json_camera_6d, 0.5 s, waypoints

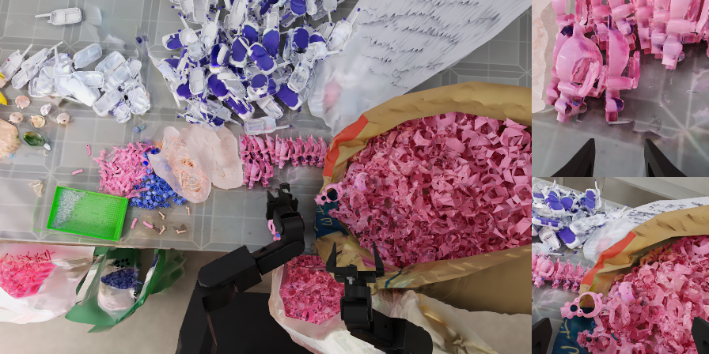R 236 185 1155, 5 -91 41, 96 -6 -27, 99. L 27 54 1452, -29 -58 76, 95 -13 27, 35. Camera 1509, 0 -13 -99
{"right": {"position": [0.236, 0.185, 1.155], "rotation": [-0.274, -0.404, -0.872, 0.960, -0.064, -0.272], "gripper": 0.099}, "left": {"position": [0.027, 0.054, 1.452], "rotation": [0.060, -0.807, -0.588, 0.954, -0.127, 0.272], "gripper": 0.035}}

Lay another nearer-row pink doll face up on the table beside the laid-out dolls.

{"right": {"position": [0.236, 0.185, 1.155], "rotation": [-0.274, -0.404, -0.872, 0.960, -0.064, -0.272], "gripper": 0.099}, "left": {"position": [0.005, 0.018, 1.498], "rotation": [0.139, -0.792, -0.594, 0.964, -0.030, 0.265], "gripper": 0.034}}
